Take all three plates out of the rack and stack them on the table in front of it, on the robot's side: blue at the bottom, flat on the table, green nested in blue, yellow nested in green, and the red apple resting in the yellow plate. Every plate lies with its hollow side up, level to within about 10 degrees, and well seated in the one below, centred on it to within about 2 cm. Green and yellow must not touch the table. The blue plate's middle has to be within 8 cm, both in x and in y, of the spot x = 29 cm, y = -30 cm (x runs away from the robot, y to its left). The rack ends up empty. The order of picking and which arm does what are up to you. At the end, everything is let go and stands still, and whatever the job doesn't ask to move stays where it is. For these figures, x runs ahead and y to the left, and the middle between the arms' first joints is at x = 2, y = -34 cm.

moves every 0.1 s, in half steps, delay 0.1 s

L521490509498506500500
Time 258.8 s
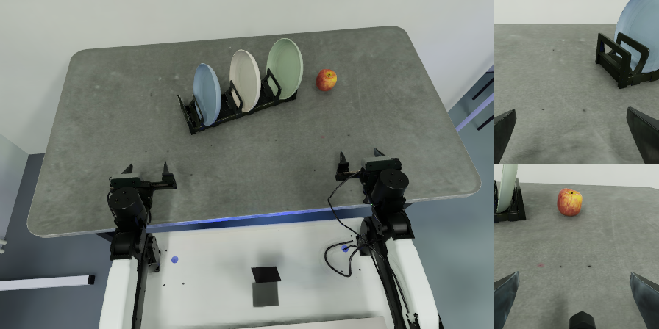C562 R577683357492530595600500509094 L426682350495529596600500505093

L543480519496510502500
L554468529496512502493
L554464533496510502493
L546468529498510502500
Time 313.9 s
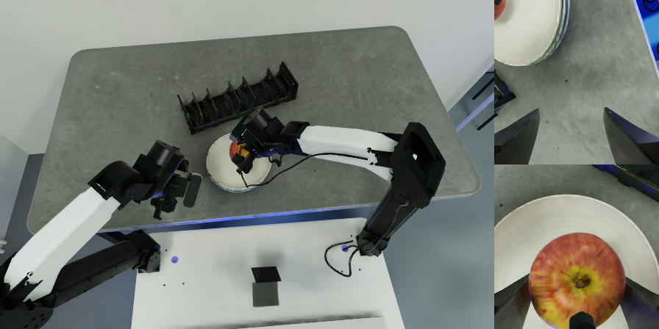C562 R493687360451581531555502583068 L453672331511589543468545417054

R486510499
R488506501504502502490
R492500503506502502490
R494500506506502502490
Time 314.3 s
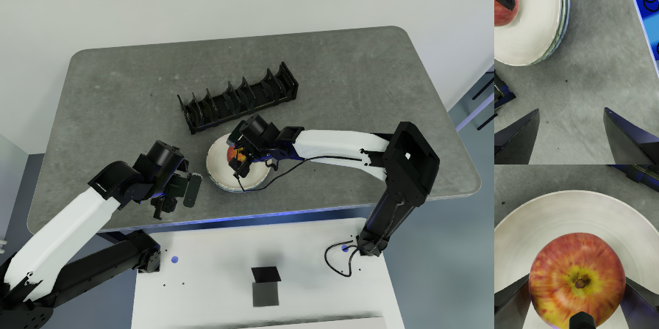C562 R491690359451582530555502583068 L453672331511589543468545417054

R496502508506504504490
R496504508506504504490
R498502508504502502490
R498498508
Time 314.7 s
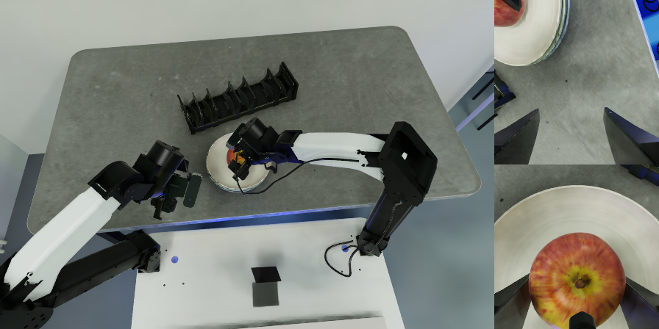C562 R491692358451582531555502583068 L453672331511589543468545417054

R498494508
R498492508506502504490
R498492508506502504490
R498490508504502504490
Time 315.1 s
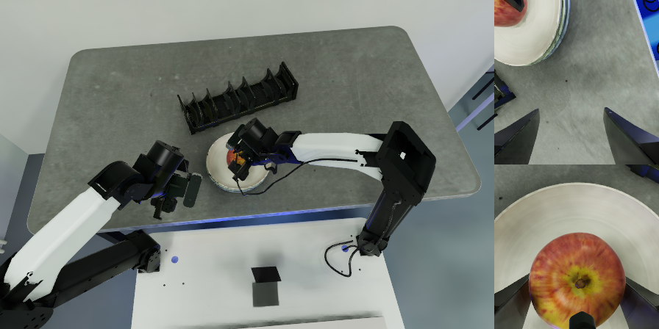C562 R490693358451582531555502583068 L453672331511589543468545417054

R498490508
R498490508
R498490508
R500492506
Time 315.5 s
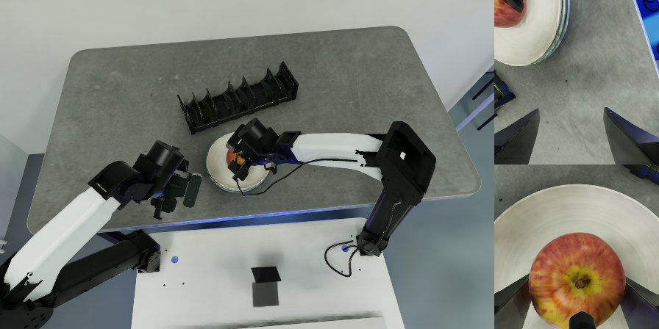C562 R490693358451581531556502583068 L453672331511589543468545417054

R500494504
R500496504
hold
hold
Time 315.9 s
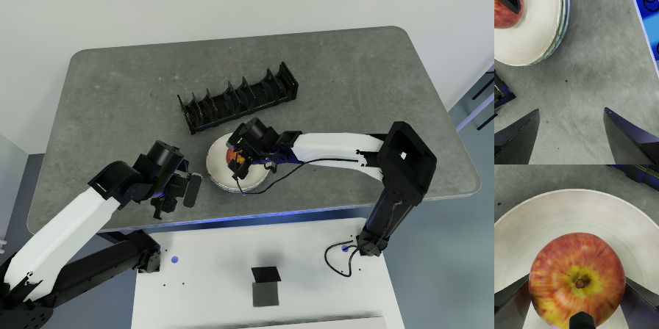C562 R490692359450581532556502583068 L453672331511589543468545417054

hold
hold
R500498500502500500514
R500498500502500500506
R504492494500500498520
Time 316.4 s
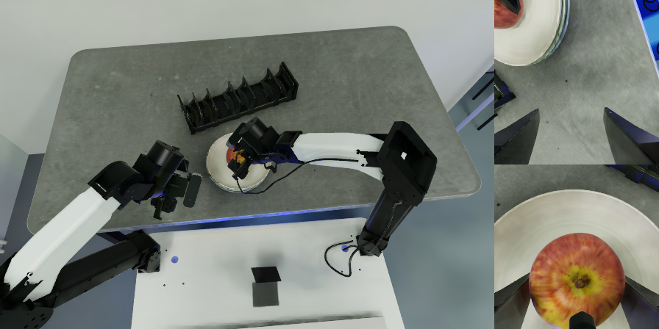C562 R490691360450580533556501583076 L453672331511589543468545417054

R511488489500498498515
R523470481498500498513
R531458478498500498505
R548454471
